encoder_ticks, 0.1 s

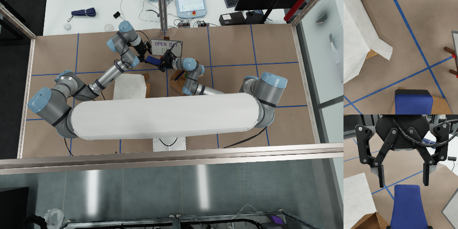R joints 34 -52 99 -47 100 23, 506 38 302, 39 66 -64, 84 -54 -4, 50. L joints -55 -137 -91 -84 -148 -114, 548 116 304, -20 -34 -92, 86 -51 0, 76. Camera -189 -24 1645, 22 0 -98, -6 -100 -1
2433,1462,3177,1511,3184,2306,50,1419,488,1010,1092,364,754,76

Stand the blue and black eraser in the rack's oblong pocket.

2483,1440,3272,1339,3255,2535,9,1389,477,991,1156,345,796,76
